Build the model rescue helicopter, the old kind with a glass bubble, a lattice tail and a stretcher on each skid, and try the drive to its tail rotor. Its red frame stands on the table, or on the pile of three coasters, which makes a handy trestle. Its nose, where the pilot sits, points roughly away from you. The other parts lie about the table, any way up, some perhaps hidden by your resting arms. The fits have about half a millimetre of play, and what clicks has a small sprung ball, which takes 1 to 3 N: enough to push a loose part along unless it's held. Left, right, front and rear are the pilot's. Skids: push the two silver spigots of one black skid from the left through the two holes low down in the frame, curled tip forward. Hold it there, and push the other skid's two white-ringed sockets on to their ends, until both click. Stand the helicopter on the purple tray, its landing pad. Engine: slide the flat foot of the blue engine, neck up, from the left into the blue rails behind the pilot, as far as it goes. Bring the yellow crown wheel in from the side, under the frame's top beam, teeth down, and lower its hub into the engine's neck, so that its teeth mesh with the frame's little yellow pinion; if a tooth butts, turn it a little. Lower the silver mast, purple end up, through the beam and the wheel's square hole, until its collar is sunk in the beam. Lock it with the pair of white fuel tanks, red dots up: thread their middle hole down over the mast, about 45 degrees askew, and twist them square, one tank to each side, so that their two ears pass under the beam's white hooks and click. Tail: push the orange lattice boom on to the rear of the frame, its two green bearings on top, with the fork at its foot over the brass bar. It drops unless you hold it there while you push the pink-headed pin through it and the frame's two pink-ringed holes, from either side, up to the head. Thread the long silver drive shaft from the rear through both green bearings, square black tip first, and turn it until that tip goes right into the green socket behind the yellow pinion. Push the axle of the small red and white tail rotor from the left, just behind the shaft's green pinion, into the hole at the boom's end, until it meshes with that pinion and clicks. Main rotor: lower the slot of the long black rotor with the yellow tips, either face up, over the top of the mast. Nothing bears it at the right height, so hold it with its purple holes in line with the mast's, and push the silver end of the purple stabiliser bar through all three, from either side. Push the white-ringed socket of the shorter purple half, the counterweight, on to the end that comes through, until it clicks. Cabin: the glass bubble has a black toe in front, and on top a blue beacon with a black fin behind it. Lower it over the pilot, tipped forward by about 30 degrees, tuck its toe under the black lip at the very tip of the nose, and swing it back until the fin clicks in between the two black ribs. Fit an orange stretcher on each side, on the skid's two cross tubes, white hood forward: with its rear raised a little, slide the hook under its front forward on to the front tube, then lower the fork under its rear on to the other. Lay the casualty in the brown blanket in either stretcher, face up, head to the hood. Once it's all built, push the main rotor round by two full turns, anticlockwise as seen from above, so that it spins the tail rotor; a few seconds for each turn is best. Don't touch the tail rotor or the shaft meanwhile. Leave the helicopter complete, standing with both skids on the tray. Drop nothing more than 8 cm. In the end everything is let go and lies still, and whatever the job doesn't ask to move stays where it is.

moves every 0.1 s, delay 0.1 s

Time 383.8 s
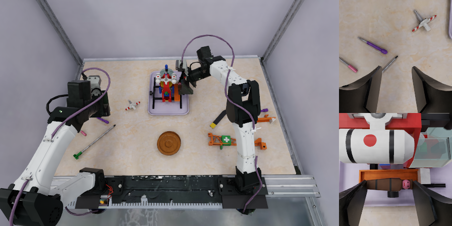C560 R503692398415553501502500600073 L420670355498570571600501502049

R499495500
R500496500
hold
hold
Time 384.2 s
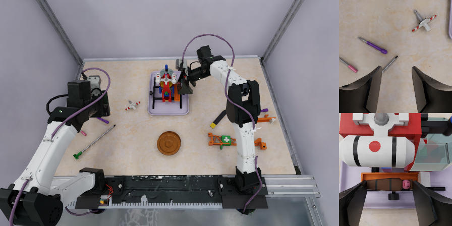C560 R503691398414551500501501600073 L420670355498570571600501502049

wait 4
R501499501
hold
hold
hold
R498502502
R496505502
R494507502501500501490
R494507502
R494510502
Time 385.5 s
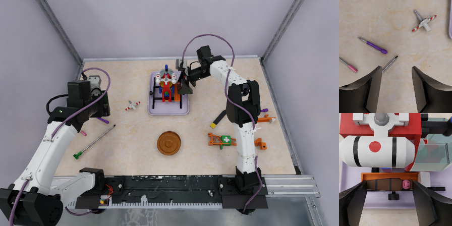C560 R502690398414551500500500600073 L420670355498570571600501502049

R494514500
R494517499499500501490
R494519497
R495520496496501501490
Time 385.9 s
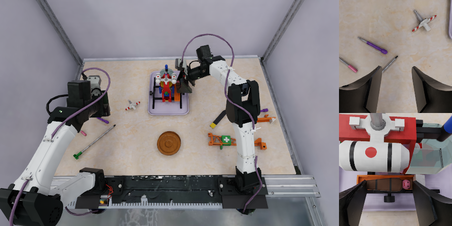C560 R501690399413550502500496600073 L420670355498570571600501502049

R496517495496501500490
R497515495496501500490
R497514495496500500490
R497514494495500500490
